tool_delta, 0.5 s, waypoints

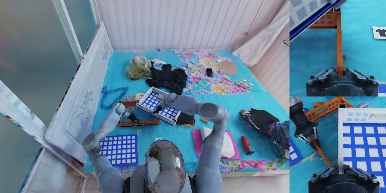R 75 1037 748, -40 88 25, 53 0 85, 12. L -52 1171 723, 56 83 4, 8 0 -100, 12. Camera 1236, 0 74 67, 100 0 0

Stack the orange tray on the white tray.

R500500500500500500488 L498537472499500502488
